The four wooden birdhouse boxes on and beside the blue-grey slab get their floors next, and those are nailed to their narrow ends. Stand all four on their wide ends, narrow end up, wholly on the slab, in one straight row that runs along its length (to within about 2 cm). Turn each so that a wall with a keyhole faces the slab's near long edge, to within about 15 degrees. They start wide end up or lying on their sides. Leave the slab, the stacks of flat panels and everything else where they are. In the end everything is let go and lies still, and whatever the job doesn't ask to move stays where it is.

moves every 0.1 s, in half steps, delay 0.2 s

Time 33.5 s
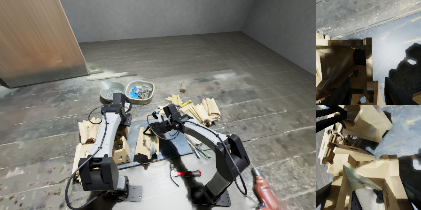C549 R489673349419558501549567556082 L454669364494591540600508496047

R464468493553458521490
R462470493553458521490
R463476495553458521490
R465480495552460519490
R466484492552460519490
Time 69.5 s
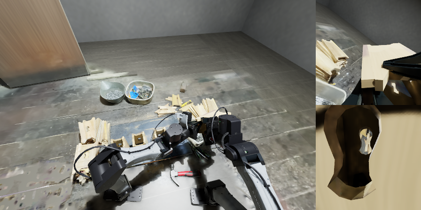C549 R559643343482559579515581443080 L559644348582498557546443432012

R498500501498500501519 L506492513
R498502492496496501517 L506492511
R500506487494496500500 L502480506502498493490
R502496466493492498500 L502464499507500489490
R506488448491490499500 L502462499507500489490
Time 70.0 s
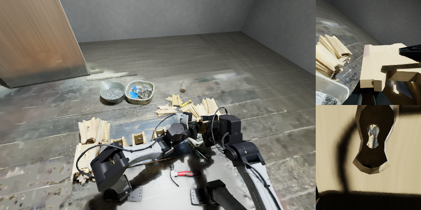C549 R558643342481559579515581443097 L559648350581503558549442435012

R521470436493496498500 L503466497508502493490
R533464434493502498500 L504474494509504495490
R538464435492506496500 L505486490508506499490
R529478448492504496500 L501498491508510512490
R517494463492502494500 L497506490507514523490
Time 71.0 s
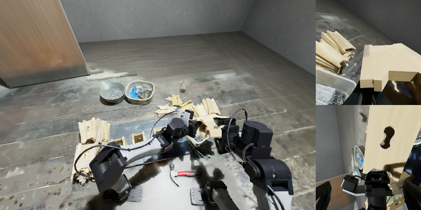C549 R566626328484552584517585451097 L558650352584515553553451431012

R508498491 L468510485507528548490
R506506494495502497500 L463518483505530549490
R505512496493502498500 L460524481504530551490
R504520499489502499500 L461528483503530549490
R504520499489502499500 L463534483502530552490
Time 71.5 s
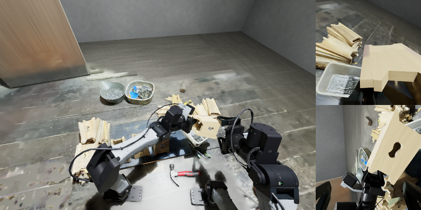C549 R567622327486547587518588456097 L553649355582536544555468423012

R503520497489502499500 L464546486500532552490
R503520497489502499500 L462556487497532556490
R504518499491502499500 L458558486495532554490
R502514499493500498500 L453554484495532554490
R501510504 L450546481494532552490
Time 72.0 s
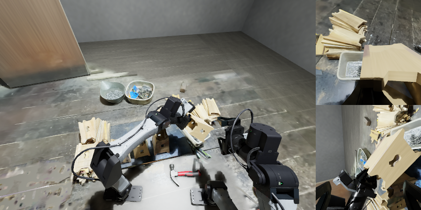C549 R567622326486548587518587454097 L547650357576555536552485416012

R501508504 L446542477494532552490
R501504504 L442542477492530553490
L438544478493528555490
L440550484489524556490
L442556489489522556490
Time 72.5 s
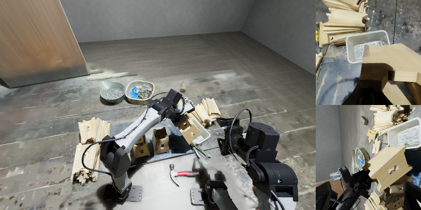C549 R567624326486551585519586452097 L539654359560576526540501408012

L458568499488518554490
L472580503488514554490
L489586504488512546490
L499584498489510537490
L500566487490510526490
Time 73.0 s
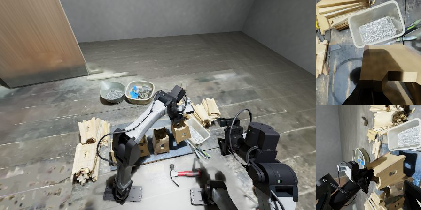C549 R567624326486551585519586452097 L534660363541589522530510405012

L498554482490508520490
L496544482492506515490
L497542484491504511490
L496546482491506511490
L493552479489506510490
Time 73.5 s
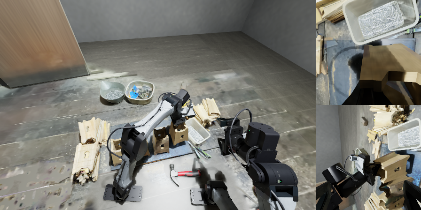C549 R567624326486551585519586452097 L536671366529594520526513404012

L490556476487504511490
L489554474487504511490
L489544474489504510490
L489540474490504509490
L489540474490504509490
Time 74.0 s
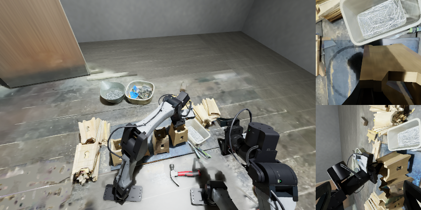C549 R567624326486551585519585452097 L536675366527594520526512404012

L489534472490504508490
L489526474490504508490
L489520474490504508490
L489518474490504508490
L489518474490504508490
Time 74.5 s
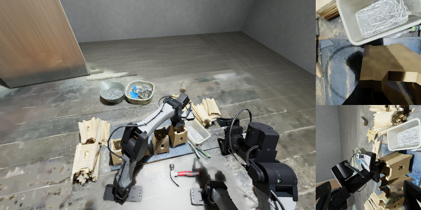C549 R567624326486551585519585452097 L536678366527594519526512404012

L489518474490504508490
L489518474490504508490
L490516476492504507490
L492510482493504504490
L494504489
L498498494
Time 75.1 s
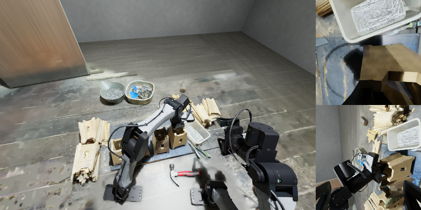C549 R567624326486551585519585452097 L535680364524596516524510404012

L499496498
L500496500
L500496500
L502496499
L502496499
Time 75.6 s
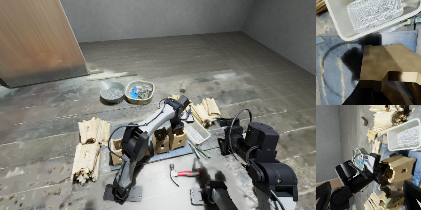C549 R567624327486551585519585452097 L535681363523596514523509403012

L500494500
L501496502
L501496502
L500496500
L501506502
L501518502
L503518503
L504512505
L504512505502498499540
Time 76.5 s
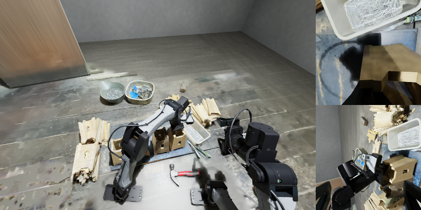C549 R567624327486551585519586452097 L534682362523596513523508403012

L504512507502498499540
L501510504500500500531
L499508503
L493496498499500503500
L487484494
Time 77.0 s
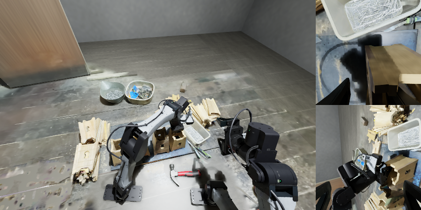C549 R567624327486551585519586452097 L534683362524596514523508403051

L482464489
L477446487499500504500
L474430490
L472422492501498502500
L464432493501494502500
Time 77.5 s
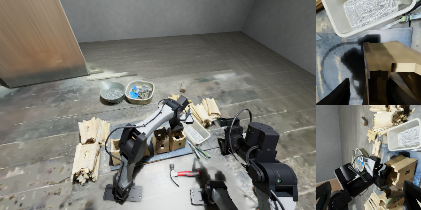C549 R567624327486551585519586452097 L533678360524596513522508403051

L458444495498488501500
L442456502496480501500
L433462513496474499500
L446476514496478501500
L451478516496478501500
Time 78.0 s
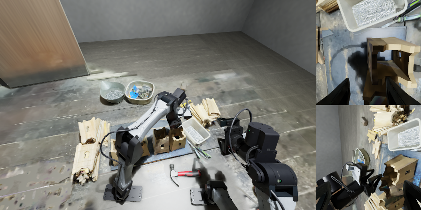C549 R567624327486551585519586452097 L527665360526595516527509404051

L460480513498480501500
L459480516497480499500
L459482516497480499500
L472486511500486500500
L478486509500488500500
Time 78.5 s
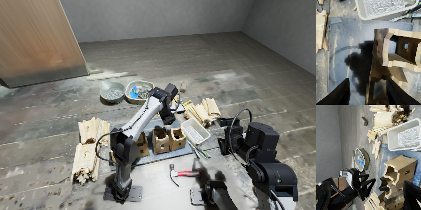C549 R567624327486551585519586452097 L518661363524595518538508408051

L482488510500490500500
L479488513500488500500
L477488514500488500500
L479488513500490500500
L478488511500490500500
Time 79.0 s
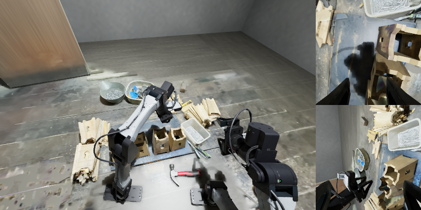C549 R567624327486551585519586452097 L515658364524595520543508410051

L484490509500490500500
L488494508500492500500
L493496504500494500500
L494496506
L494496506
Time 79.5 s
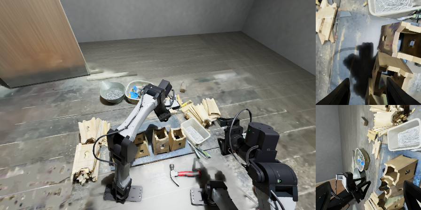C549 R567624327486551585519586452097 L513657365524595520545507411051

L494498506
L494498506
L496500506
L499502503
L499504503
L499506503
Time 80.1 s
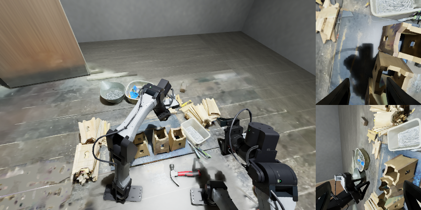C549 R567624327486551585519586452097 L512656365524595521547508412051

L501506502
L501506502
L499506503
L499506503
L501506502
L501506502
L501506502
L501504502
L501504502
L501504502
L501504502
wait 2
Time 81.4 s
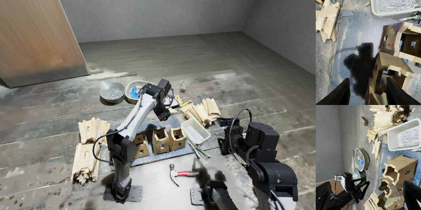C549 R567624327486551585519586452097 L512656366524595521548508412051

hold
hold
hold
hold
hold
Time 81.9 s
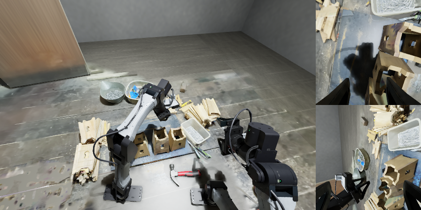C549 R567624327486551585519586452097 L512656366524595521548508412051

done
